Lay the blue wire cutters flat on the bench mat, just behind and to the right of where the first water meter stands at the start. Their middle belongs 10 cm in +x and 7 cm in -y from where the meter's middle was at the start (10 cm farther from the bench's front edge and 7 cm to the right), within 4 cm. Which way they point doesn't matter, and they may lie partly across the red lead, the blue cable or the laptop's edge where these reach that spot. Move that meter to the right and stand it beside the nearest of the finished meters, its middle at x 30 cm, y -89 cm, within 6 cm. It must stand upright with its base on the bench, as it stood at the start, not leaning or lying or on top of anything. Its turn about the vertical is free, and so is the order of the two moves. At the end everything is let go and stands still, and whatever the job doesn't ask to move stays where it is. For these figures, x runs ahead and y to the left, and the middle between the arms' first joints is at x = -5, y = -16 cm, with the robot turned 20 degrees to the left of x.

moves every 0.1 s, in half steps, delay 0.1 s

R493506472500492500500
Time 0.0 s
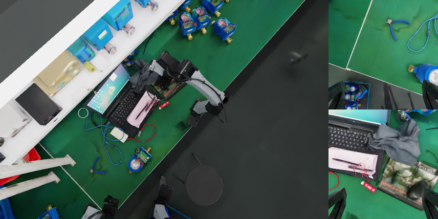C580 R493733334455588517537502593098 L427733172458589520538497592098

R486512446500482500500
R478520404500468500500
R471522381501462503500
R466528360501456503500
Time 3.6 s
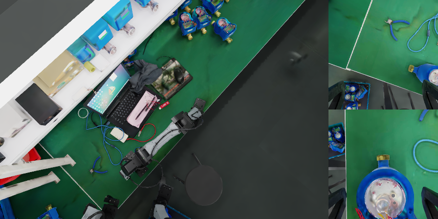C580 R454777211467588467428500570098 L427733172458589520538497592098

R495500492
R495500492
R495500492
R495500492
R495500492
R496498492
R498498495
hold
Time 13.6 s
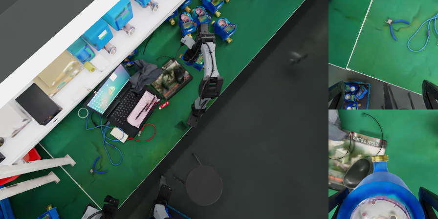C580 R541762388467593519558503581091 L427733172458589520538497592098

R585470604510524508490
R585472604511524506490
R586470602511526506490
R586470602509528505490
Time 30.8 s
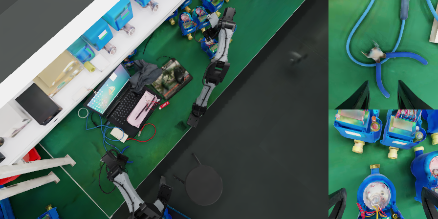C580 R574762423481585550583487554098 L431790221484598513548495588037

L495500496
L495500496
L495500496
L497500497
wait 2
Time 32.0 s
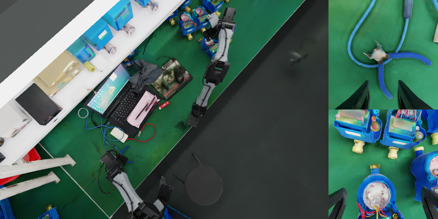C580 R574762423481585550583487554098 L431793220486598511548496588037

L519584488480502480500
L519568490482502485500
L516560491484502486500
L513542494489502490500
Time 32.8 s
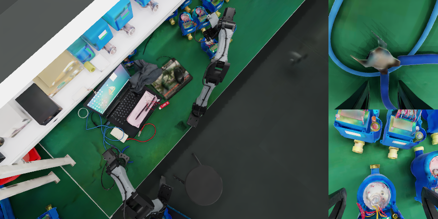C580 R574762423481585550583487554098 L433805218496600502548501588037

L510520497493502495464
L510520497493502495488
L510520497493500495492
L511520498493500495492
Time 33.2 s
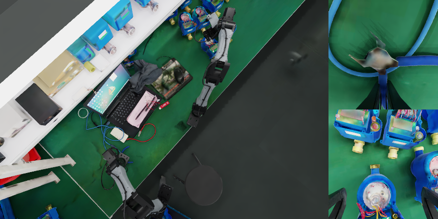C580 R574762423481585550583487554098 L433805218496600502548500588009

L511520498493502495492
L519492488494502493492
L527464478494502493492
L538436473
L538412478501504503492
L546414485503508503492
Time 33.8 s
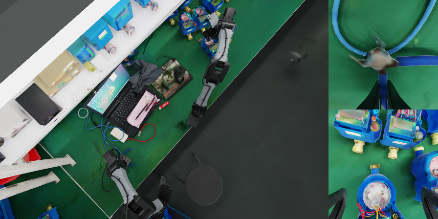C580 R574762423481585550583487554098 L438797213499600499548501588009

L553426490501512503492
L553452500499514502492
L547468507498514499492
L526498512496510499492
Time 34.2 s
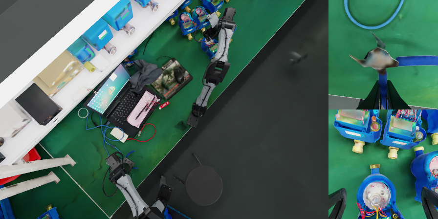C580 R574762423481585550583487554098 L445786212497600501554501584009

L507520515496506499492
L500520513
L503520510495502496492
L507518505493502495492
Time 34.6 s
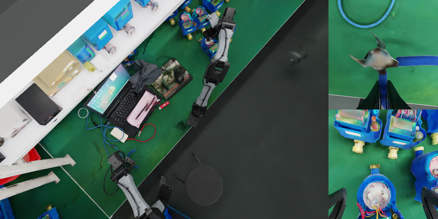C580 R574762423481585550583487554098 L445786213497600502555500584009

L507516505495502496492
L507514505494502498492
L507514505494502498492
L507514505494502498492
L507514505495502496492
L507514505495502496492
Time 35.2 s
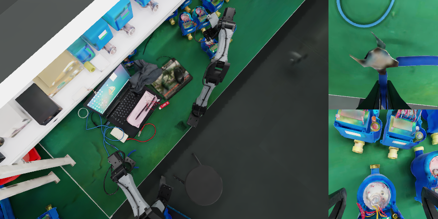C580 R574762423481585550583487554098 L446787214497600501555501583009

L505512504
L503510503
L503510503
L503506503
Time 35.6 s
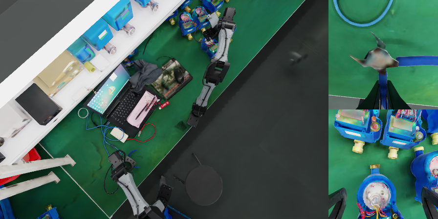C580 R574762423481585550583487554098 L446788214498600500555501583009

L501504503
L501504503
L501504503
L501504503
L501504503
L501502503
hold
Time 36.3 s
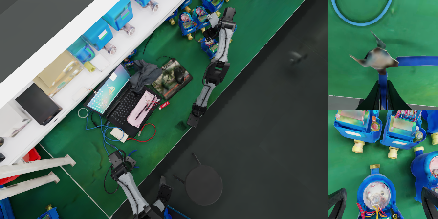C580 R574762423481585550583487554098 L446788214499600499556501583009

hold
hold
L508498531
L515498559
L524498596
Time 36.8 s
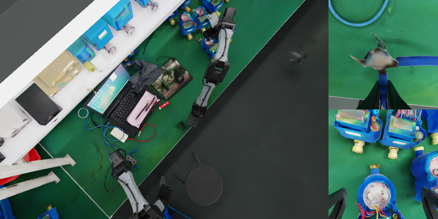C580 R574762423481585550583487554098 L448789218499600499558501582009

L529500617501494503492
L528524608501492503492
L524550590502490501492
L510566553502488501492
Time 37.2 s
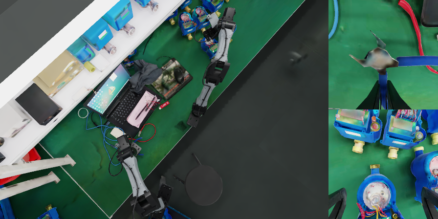C580 R574762423481585550583487554098 L454794236499600499559502580009

L501568532501490503492
L498556510500492500492
L503554492496494499492
L505538487494496498492
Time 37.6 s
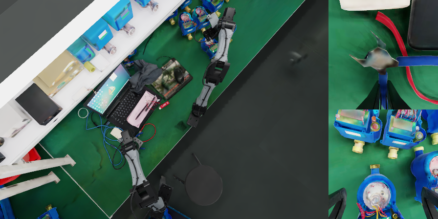C580 R574762423481585550583487554098 L453803242498600502557500582009

L503524486494496498492
L504522482492498497524
L506522483492498497524
L506520485494498498516
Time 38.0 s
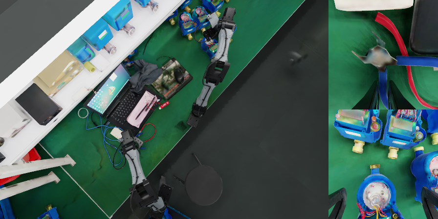C580 R574762423481585550583487554098 L453804241498600501557500582031

L502514488
L502512490
L502510490
L502490490
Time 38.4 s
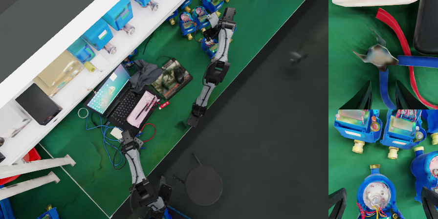C580 R574762423481585550583487554098 L453805241498600501557500582031

L502470490
L500438494
L495408507
L491388514509498505538
L490376516512498507538
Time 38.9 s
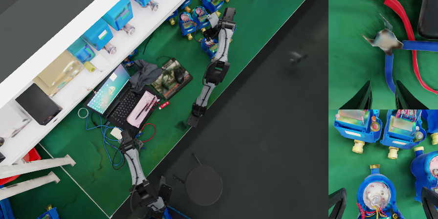C580 R574762423481585550583487554098 L455796239501600494557504582051

L490380516512498507540
L491388512512498507530
L493408508511498506518
L495420507509498505500
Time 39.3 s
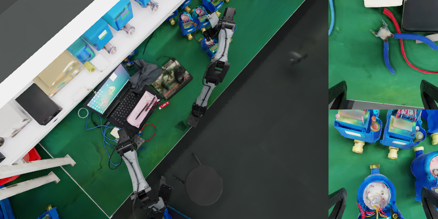C580 R574762423481585550583487554098 L454782240500600496557503582097

L496452505509498505500
L496480505509498505500
L498492499505498504500
L500492496
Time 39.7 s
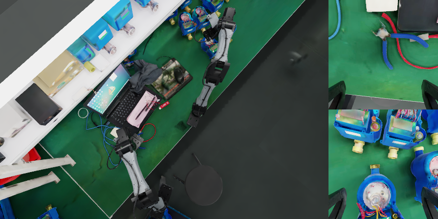C580 R574762423481585550583487554098 L454778241499600498557502582097

L500490494
L500490494
L500490494
L500488494
L500488496
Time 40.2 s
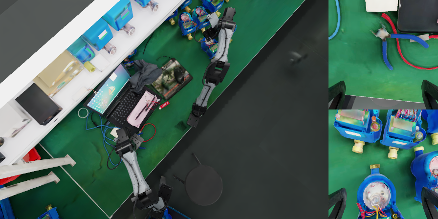C580 R574762423481585550583487554098 L454778241500600498557502582097

L500488496
L500488496
L500488496
L500488496
L500488496
L500488496
L499492497
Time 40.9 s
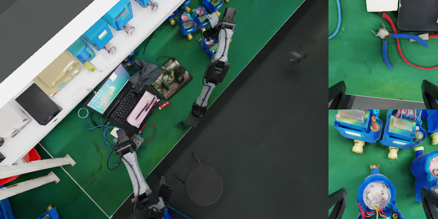C580 R574762423481585550583487554098 L454777240499600499556502583097

hold
hold
hold
hold
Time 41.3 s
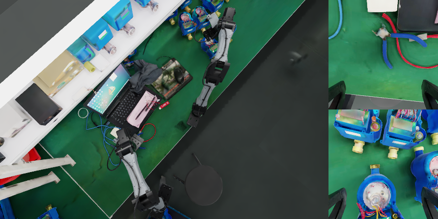C580 R574762423481585550583487554098 L454777240499600499556501583097

hold
hold
hold
hold
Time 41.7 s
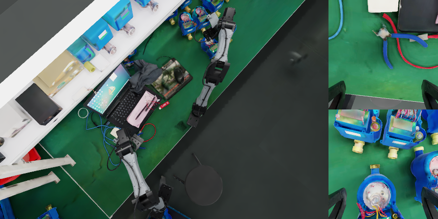C580 R574762423481585550583487554098 L454777240498600499556502583097

hold
hold
hold
hold
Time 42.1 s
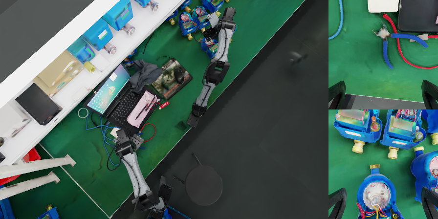C580 R574762423481585550583487554098 L454777240498600499556502583097

hold
hold
hold
hold
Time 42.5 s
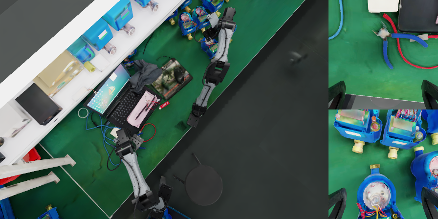C580 R574762423481585550583487554098 L454777240498600499556502583097

done
